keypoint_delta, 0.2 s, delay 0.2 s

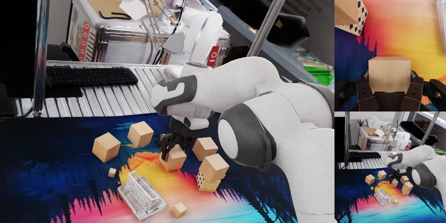R 252 768 844, 8 99 -14, -87 0 -50, 57. Camera 822, 17 57 80, 96 -29 0

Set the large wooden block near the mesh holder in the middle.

R500512500466500480536500520
